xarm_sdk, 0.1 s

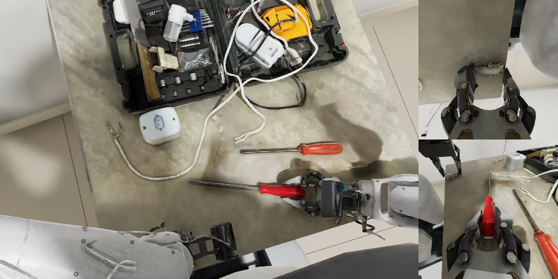R 205 -158 28, 36 90 -26, 93 -37 0, 25. L 136 98 17, -6 -4 -100, -100 6 6, 57. Camera 224 11 814, 17 -5 -98, -28 -96 0
right.set_servo_cartesian([205.4, -157.8, 27.7, -179.3, -75.2, 67.6])
right.set_gripper_position(179)
left.set_servo_cartesian([136.2, 97.7, 16.6, 176.8, -2.5, -93.5])
left.set_gripper_position(401)

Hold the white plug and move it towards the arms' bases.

right.set_servo_cartesian([205.5, -157.7, 27.7, -179.3, -75.1, 67.6])
right.set_gripper_position(0)
left.set_servo_cartesian([136.6, 98.2, 16.6, 176.8, -2.4, -93.5])
left.set_gripper_position(120)
